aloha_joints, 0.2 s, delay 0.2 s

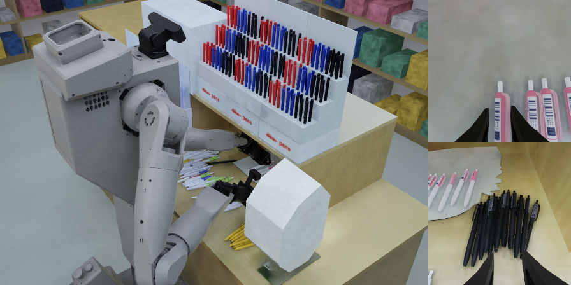R joints 34 -30 13 127 -32 -22 -33, 388 -230 105, 86 -5 -50, -6 -100 0, 27. L joints 19 13 -41 -83 52 40 -42, 643 4 21, 64 -8 -76, -12 -99 0, 21. Camera -575 -1241 1306, 49 66 -56, 81 -59 0
[0.325, 0.228, -0.715, -1.445, 0.907, 0.699, -0.726, 0.23, 0.590, -0.529, 0.234, 2.224, -0.563, -0.377, -0.581, 0.30]

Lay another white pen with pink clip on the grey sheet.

[0.262, 0.259, -0.682, -1.595, 0.941, 0.760, -0.803, 0.23, 0.590, -0.529, 0.234, 2.224, -0.563, -0.377, -0.581, 0.30]
